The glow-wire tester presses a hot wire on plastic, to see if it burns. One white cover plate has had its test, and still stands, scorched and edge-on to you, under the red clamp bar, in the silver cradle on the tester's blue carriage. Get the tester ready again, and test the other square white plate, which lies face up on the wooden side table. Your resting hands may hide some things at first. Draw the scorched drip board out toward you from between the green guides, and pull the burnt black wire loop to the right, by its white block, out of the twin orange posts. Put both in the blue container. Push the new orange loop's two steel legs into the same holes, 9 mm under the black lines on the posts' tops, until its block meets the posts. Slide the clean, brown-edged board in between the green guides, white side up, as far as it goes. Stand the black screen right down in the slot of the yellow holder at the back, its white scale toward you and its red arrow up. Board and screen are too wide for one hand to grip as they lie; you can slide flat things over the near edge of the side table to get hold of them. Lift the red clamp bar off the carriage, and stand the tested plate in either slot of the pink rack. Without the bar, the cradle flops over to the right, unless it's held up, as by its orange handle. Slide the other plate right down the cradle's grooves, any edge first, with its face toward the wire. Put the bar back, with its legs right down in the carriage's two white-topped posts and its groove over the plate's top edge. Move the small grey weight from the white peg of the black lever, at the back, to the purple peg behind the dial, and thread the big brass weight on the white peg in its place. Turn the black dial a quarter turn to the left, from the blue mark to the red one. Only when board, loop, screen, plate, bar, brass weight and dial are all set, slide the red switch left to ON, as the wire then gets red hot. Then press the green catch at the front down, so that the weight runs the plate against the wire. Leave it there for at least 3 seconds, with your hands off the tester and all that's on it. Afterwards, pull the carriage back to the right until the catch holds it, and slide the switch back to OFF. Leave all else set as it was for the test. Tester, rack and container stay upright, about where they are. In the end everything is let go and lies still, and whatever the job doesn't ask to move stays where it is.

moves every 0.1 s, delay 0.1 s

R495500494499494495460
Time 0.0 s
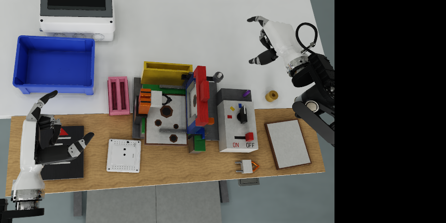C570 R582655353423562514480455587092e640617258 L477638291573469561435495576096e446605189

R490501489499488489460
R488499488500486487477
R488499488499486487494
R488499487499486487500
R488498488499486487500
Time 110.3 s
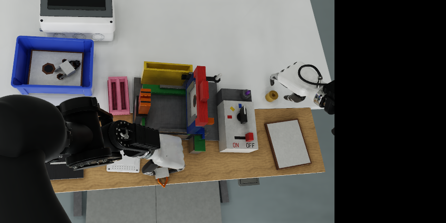C570 R615681330475594475431500572046e657594259 L529690268499584445598511514036e468586268

L498472500499492498490
L495472497498485497490
L492474498498482498490
L493474504498481498490
L495473510499481499490
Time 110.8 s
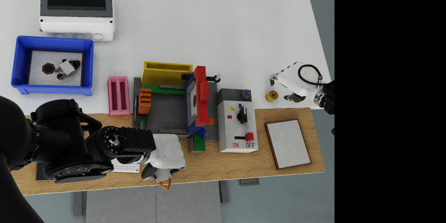C570 R615681330475594475431500572046e657594259 L528677266513582444594508533036e459578266

L495473514499481500490
L498472519500481500490
L499473522500481501490
L500472524500482501490
L501473526501482501490e492489492
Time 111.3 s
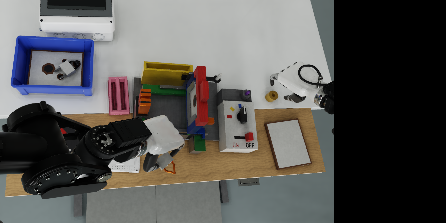C570 R615681330475594475431500572047e657594259 L527665273530581449579510561036e452570261

L501474527501481501490e494492494
L500477525500481501490
L500479527500482502490
L500480527500482502490
L501482528501482501490
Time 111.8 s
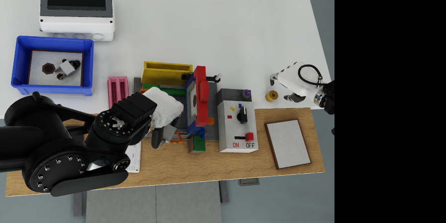C570 R615681330475594475431500572047e657594259 L527653287543582462552512585036e451565259

L502483528501482501490
L502484529501483501490
L503485529502483501490
L504490526502485502490e530476516
L506493522502488502490e536470516
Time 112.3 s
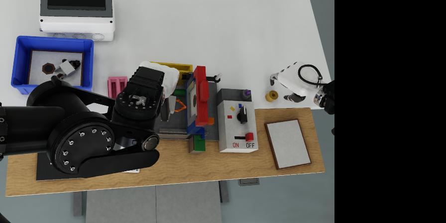C570 R615681330475594475431500572047e657594259 L526645303552583481516512598036e457562264

L509497519503493501490
L507506512502496500490
L502517503
L501519500e517501508
L501517499e518498507
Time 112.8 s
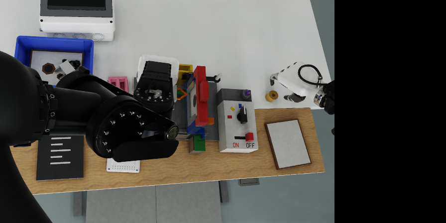C570 R615681330475594475431500572047e657594259 L527649309553584488504511599036e467558269

L505508502
L503508500
L501509499
L501507500e514496504
L501506500e515493504
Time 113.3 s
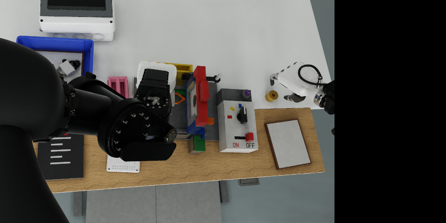C570 R615681330475594475431500572047e657594259 L527655309553584488505511599036e472559271

L505501503
L502504501
L500505500
L500504500e508498502
Le508496501
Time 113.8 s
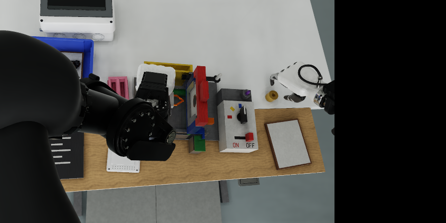C570 R615681330475594475431500572047e657594259 L527657309553584488505511599036e476558272

L503498502
L502498501
hold
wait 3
L497500500
L495500500
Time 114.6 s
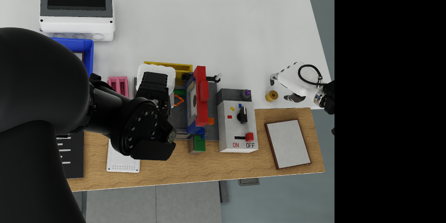C570 R615681330475594475431500572047e657594259 L528657309553584488505511599036e477557272

L495499500500501500490
L495499500
L494500501
L496500501
L496500500
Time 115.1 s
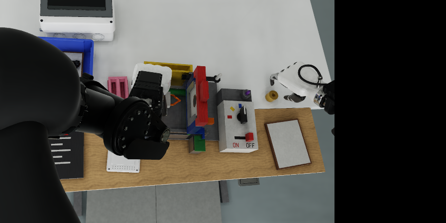C570 R615681330475594475431500572047e657594259 L526657309553584488506511599035e476556272

L494500499
L496500500e502496499
Le503496500
hold
hold
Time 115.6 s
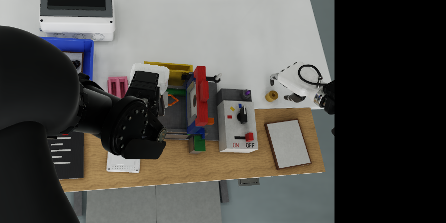C570 R615681330475594475431500572047e657594259 L524657309553584488506511599035e476555272

hold
L496500500
L493500500
L495500500
L495500500
L494500500
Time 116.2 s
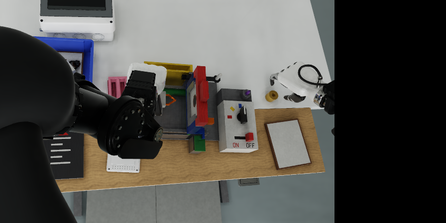C570 R615681330475594475431500572047e657594259 L523657309553584488506511599035e475555271

L495500500
L495500500
L494500500
L495500500
L497500500
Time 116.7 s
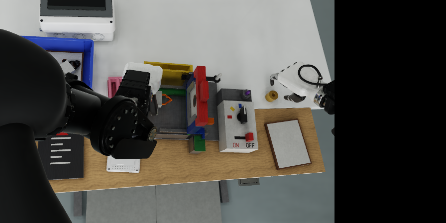C570 R615681330475594475431500572047e657594259 L521657309553584488506511599035e473555271

L497501500
L497501500
L497501500
L497501500
L497501500
L497501500
L497501500
L497501500
L497501500
L497501500
L497501500
L497501500
L497501500499499500523
L497501500499499500523
L497501500500499500518
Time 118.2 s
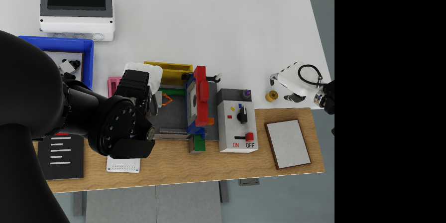C570 R615681330475594475431500572047e657594259 L520657309553584487506511599041e473555271

L503500499500501499505
L502500499
hold
hold
hold
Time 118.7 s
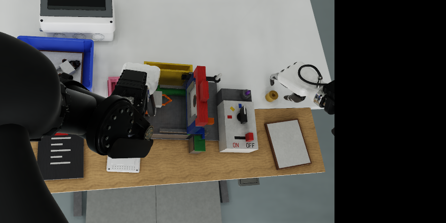C570 R615681330475594475431500572047e657594259 L519657309553584487506511599049e472555270

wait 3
R499507500
R499513499
R499513498
R499511498
R499510499
R499509498
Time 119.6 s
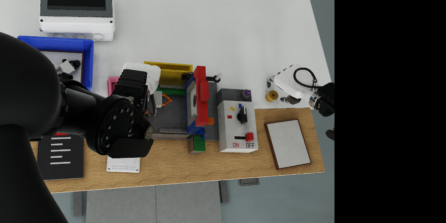C570 R615686330475594476431500572047e655597259 L520657309553584487506511599049e472555270

R499506499
R500505499
R500506499
R500508498
R499507498
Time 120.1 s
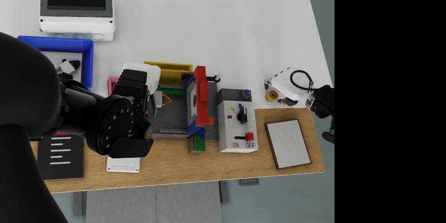C570 R615689329475594476431500572047e654599260 L520657309553584487506511599049e472555270

R500504499
hold
hold
hold
hold
R500501500500500500470
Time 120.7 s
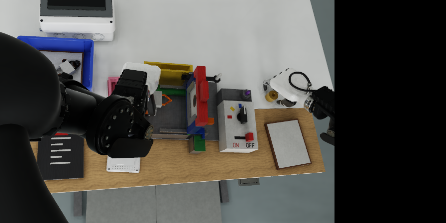C570 R615690329475594476431500572047e653600260 L520657309553584487507511599049e472555270

R500501500500500500470
R500500500500500500488
R500500500500500500493
R500500500500500500493
R500500500500500500493
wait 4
R500498500
R500496500
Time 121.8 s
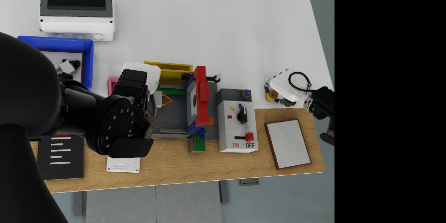C570 R614690329475594475431500572029e653600260 L520657309553584487507511599049e472555270

R501494500
R501492502
R501494503
R500496503
R500497503
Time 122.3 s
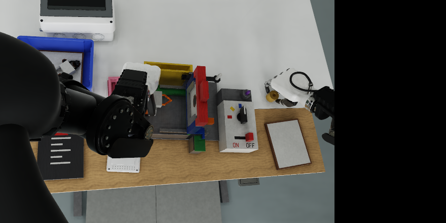C570 R614689328475594475430501572029e654599259 L520657309553584487507511599049e472555270

R500497503
R501498503
R501498502
R500498502
R500498501
R500499501
hold
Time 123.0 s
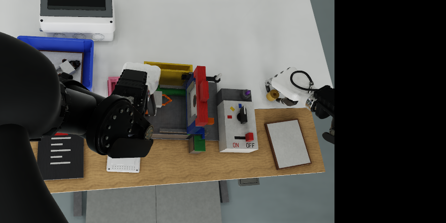C570 R614688329475594475431500572029e654599260 L520657309553584487507511599049e472555270

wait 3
R500491500 L497490501500500500513
R500482500 L493480501500500500513
R494480503 L489478504501499500507
R489482504500498499490 L486482505500498500500
R477483506500496500490 L478497500497496499500
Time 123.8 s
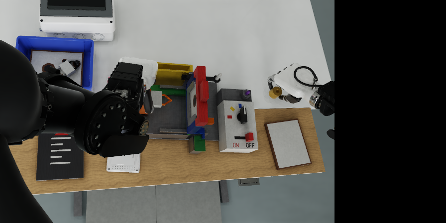C570 R613682329475594475431501572029e655595260 L517651309553584487506512599059e469550268

R471482509500495500490 L471509496495493499500
R478489505500496500490 L478510496496494500500
R479490504501496501490 L482513492496495500500
R476489504500495500490 L480520487494494500500
R474488505501495500490 L479520486494493501500
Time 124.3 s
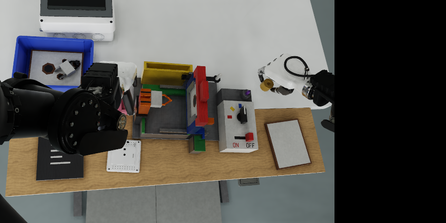C570 R604676332477594473426501568029e653594263 L507654308555582486499518598059e464550265

R476487504501495501490 L481520485494494501500
R477487502501495501490 L481523482493493501500
R475485502502495501490 L479525480493492502500
R484492501501497500490 L487515488496495502500
R485490500501497500490 L485514489497495502500
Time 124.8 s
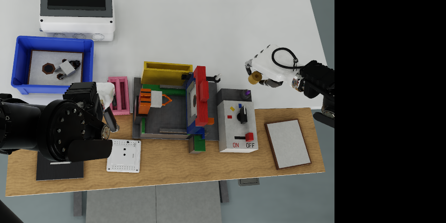C570 R591669334479594473421499561029e649592267 L497666299555582483486529595059e460556265

R483486500501496500490 L480518486496494502500e489513496
R477482500501495501490 L474523481494492502500e487516495
R486489500500497501490 L483515488496495501500
R486489499500497500490 L485516488497495502500
R483485497500496499490 L482521486496493503500
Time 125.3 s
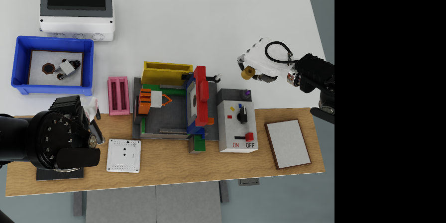C570 R583663334480594473417499556029e646590269 L488674293554582483476534591059e457562264

R478480497501495500490 L478526480495492504500
R487488499501497501490 L487516487497495502500
R484488498501496500490 L496507493
R480486495500494499490
R477484495500494500490
